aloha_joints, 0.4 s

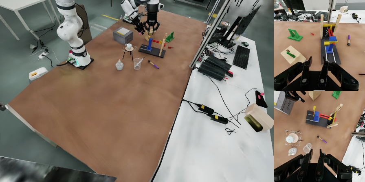R joints 17 10 17 -102 -7 117 -73, 539 -190 326, 10 1 -100, 94 34 10, 30. L joints 40 -47 -106 -138 -5 161 -76, 357 84 151, 68 8 -72, 11 -99 -1, 45. Camera 860 -1147 876, -22 54 -81, 89 46 7
[0.692, -0.828, -1.854, -2.405, -0.095, 2.814, -1.334, 0.51, 0.294, 0.175, 0.294, -1.779, -0.124, 2.043, -1.268, 0.34]

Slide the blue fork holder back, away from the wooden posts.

[0.878, -1.047, -1.988, -2.201, -0.100, 2.829, -1.434, 0.52, 0.320, 0.242, 0.323, -1.733, -0.168, 2.070, -1.402, 0.34]
